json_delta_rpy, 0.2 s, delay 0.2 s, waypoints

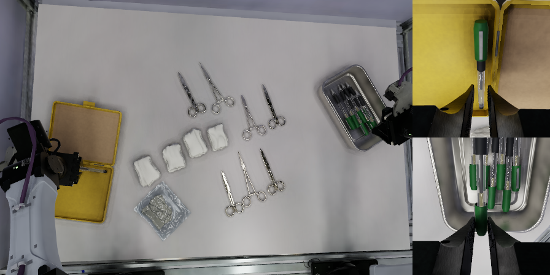R 409 -384 91, 36 20 -91, 49 -87 0, 15. L 301 437 35, 4 16 -99, 99 -15 1, 15. Camera 303 199 850, 10 -13 -99, -1 -99 13

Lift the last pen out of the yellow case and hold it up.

{"right": {"position": {"x": 1.4, "y": -1.6, "z": -43.8}, "rotation": {"roll": 0.3, "pitch": 0.9, "yaw": 0.3}, "grip": 0.00}, "left": {"position": {"x": -3.6, "y": -2.4, "z": -14.7}, "rotation": {"roll": -1.0, "pitch": 1.5, "yaw": 0.0}}}
